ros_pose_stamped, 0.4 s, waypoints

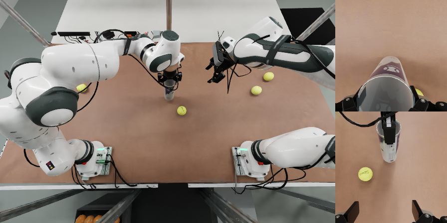R 409 -212 295, 0 45 -89, 100 1 0, 89. L 411 10 211, 0 1 -100, 5 -100 -1, 75. Camera -52 15 936, 35 1 -94, 0 -100 -1
right_pose: {position: {x: 0.4094, y: -0.2117, z: 0.2955}, orientation: {x: -0.684, y: -0.691, z: -0.166, w: 0.165}}
right_gripper: {position: 0.0890}
left_pose: {position: {x: 0.4110, y: 0.0095, z: 0.2110}, orientation: {x: -1.000, y: -0.026, z: 0.002, w: 0.005}}
left_gripper: {position: 0.0754}

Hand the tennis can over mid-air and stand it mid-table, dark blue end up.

right_pose: {position: {x: 0.4111, y: -0.2108, z: 0.2942}, orientation: {x: -0.684, y: -0.691, z: -0.166, w: 0.165}}
right_gripper: {position: 0.0892}
left_pose: {position: {x: 0.4063, y: 0.0035, z: 0.2021}, orientation: {x: -1.000, y: -0.010, z: 0.000, w: 0.003}}
left_gripper: {position: 0.0352}
